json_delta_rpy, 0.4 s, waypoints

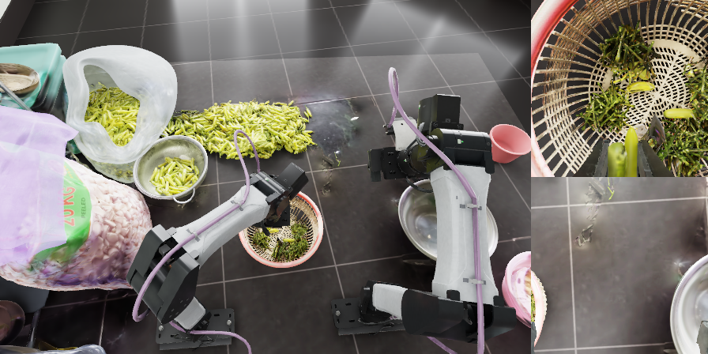R 274 -271 310, 46 0 -89, 1 -100 0, 90. L 240 20 134, 22 3 -98, -7 -100 -4, 15. Camera -81 35 892, 52 -2 -86, -7 -100 -2

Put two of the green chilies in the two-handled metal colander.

{"right": {"position": {"x": 0.1, "y": 0.0, "z": 0.1}}, "left": {"position": {"x": 4.0, "y": -1.4, "z": 11.0}, "rotation": {"roll": -2.2, "pitch": -2.7, "yaw": 0.0}, "grip": 0.11}}
